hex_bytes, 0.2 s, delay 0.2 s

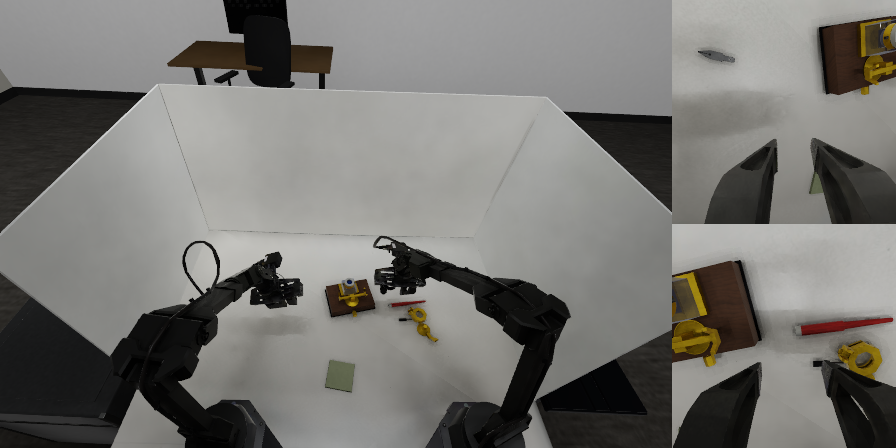R 208 829 509, -4 99 14, 100 4 0, 53. L -113 799 445, 34 92 18, 94 -35 1, 27. Camera 943, 2 72 70, 100 -3 0

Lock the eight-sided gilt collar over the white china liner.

74C92082D82C84C6AA1648008008008008008009E1
